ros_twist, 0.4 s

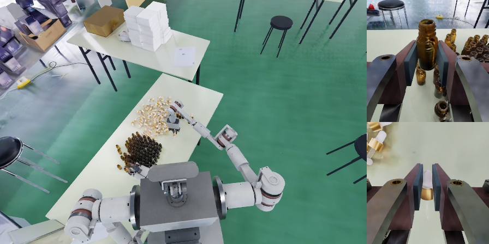R 561 -10 84, 12 -3 -99, -28 -96 0, 11. L 320 309 133, 57 74 -35, 79 -61 1, 21. Camera -156 -25 1334, 54 -4 -84, -11 -99 -2

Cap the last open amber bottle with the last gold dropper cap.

right_twist: {linear: {x: 0.003, y: -0.007, z: 0.006}, angular: {x: -0.14, y: -0.06, z: 1.58}}
right_gripper: {position: 0.003}
left_twist: {linear: {x: 0.000, y: 0.000, z: 0.000}, angular: {x: 0.00, y: 0.00, z: 0.00}}
left_gripper: {position: 0.015}
